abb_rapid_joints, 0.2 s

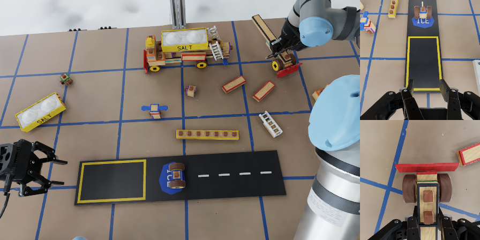R joints 78 -45 68 -118 -87 -212, 790 -393 55, 7 3 -100, -35 94 1, 32. L joints -50 -70 -132 -87 68 133, 330 345 162, 0 -48 -88, -100 -1 0, 54. Camera 197 -27 807, 40 4 -92, -3 -100 -6
T_ROB_R: MoveAbsJ [78.2,-45.3,68.4,-117.8,-87.4,-211.6], vmax, fine, tool0;
T_ROB_R: g_MoveTo 31.8;
T_ROB_L: MoveAbsJ [-49.9,-70.4,-131.7,-86.8,68.3,132.7], vmax, fine, tool0;
T_ROB_L: g_MoveTo 53.8;

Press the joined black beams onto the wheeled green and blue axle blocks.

T_ROB_R: MoveAbsJ [78.2,-46.6,67.4,-115.9,-87.4,-211.7], vmax, fine, tool0;
T_ROB_R: g_MoveTo 0.0;
